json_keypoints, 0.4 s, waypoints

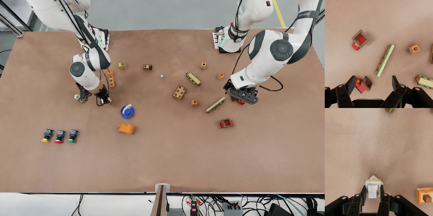R 443 -361 26, 1 2 -100, -99 -17 -1, 31. L 502 390 204, 0 0 -100, -48 -88 0, 78. Camera 826 28 928, -33 -2 -94, 0 100 -2
{"right": {"points": [442.2, -363.0, 146.3, 468.3, -356.7, 26.6, 417.8, -365.3, 26.1]}, "left": {"points": [501.9, 390.4, 323.7, 478.3, 347.3, 203.8, 524.8, 433.2, 203.5]}}

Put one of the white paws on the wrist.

{"right": {"points": [439.8, -363.8, 150.8, 450.0, -360.7, 30.9, 430.2, -364.0, 30.8]}, "left": {"points": [501.7, 390.1, 323.6, 478.3, 347.3, 203.7, 524.6, 432.7, 203.5]}}
